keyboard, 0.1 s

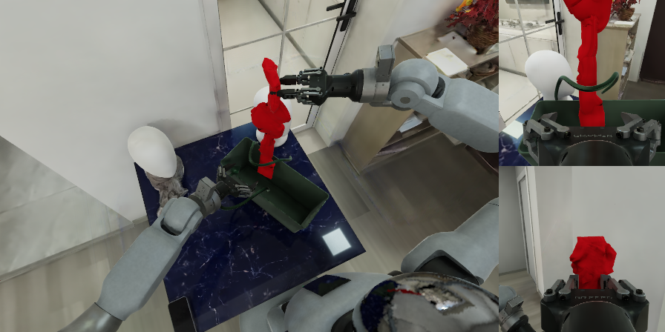R 62 455 449, -97 18 15, 16 0 99, 33. L -8 788 385, 57 47 68, 76 0 -64, 101. Camera 1109, 0 89 46, 100 0 0

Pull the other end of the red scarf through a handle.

R> x33 L> d4 f5 w3 x4
